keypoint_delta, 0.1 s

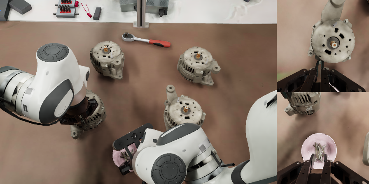R -14 828 264, -21 91 36, 87 0 50, 29. L -189 777 375, 0 100 0, 85 0 53, 8. Camera 911, 0 84 54, 100 0 0

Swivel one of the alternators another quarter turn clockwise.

R505476513467503476541503515 L500493500493501496507500505
